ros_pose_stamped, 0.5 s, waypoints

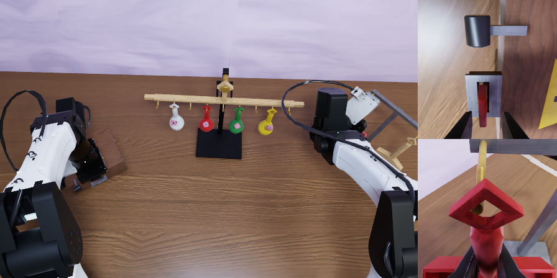R 515 -338 169, 56 -71 -42, -77 -64 4, 14. L 369 347 84, 1 -1 -100, 87 50 0, 26. Camera 66 59 849, 47 -1 -88, 1 -100 2
right_pose: {position: {x: 0.5154, y: -0.3380, z: 0.1686}, orientation: {x: 0.767, y: -0.350, z: 0.479, w: 0.244}}
right_gripper: {position: 0.0140}
left_pose: {position: {x: 0.3691, y: 0.3469, z: 0.0841}, orientation: {x: 0.502, y: 0.865, z: -0.001, w: 0.005}}
left_gripper: {position: 0.0262}

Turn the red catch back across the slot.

right_pose: {position: {x: 0.5155, y: -0.3380, z: 0.1686}, orientation: {x: 0.767, y: -0.350, z: 0.480, w: 0.243}}
right_gripper: {position: 0.0000}
left_pose: {position: {x: 0.3611, y: 0.3495, z: 0.0772}, orientation: {x: 0.497, y: 0.868, z: -0.006, w: -0.003}}
left_gripper: {position: 0.0000}
